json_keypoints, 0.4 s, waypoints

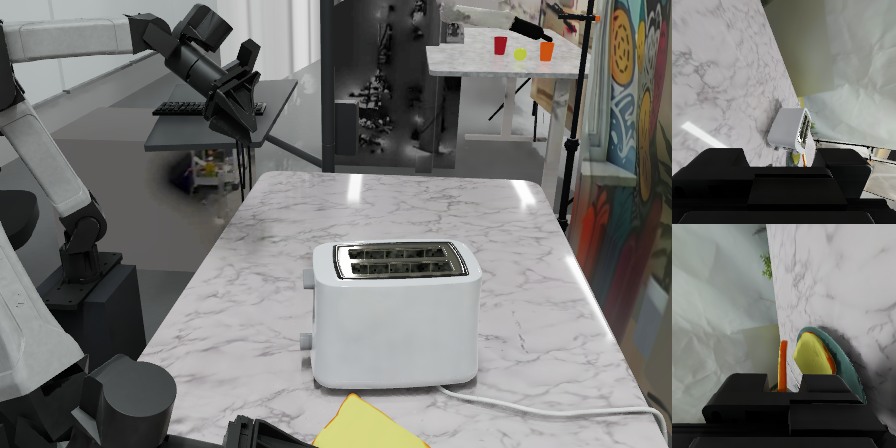R 486 -284 103, 94 14 -30, -32 11 -94, 8. L 306 249 271, 81 -26 -53, 40 -40 82, 30. Camera 557 -775 561, -9 91 -40, 99 10 0
{"right": {"points": [372.3, -301.1, 139.0, 490.0, -285.9, 116.2, 481.0, -282.7, 89.6]}, "left": {"points": [209.4, 280.3, 333.9, 316.6, 238.7, 291.3, 296.4, 258.6, 250.3]}}

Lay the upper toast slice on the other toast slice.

{"right": {"points": [372.4, -304.2, 116.3, 488.5, -287.1, 89.4, 482.1, -284.7, 70.6]}, "left": {"points": [209.3, 280.2, 333.7, 316.5, 238.4, 291.3, 296.2, 258.4, 250.0]}}
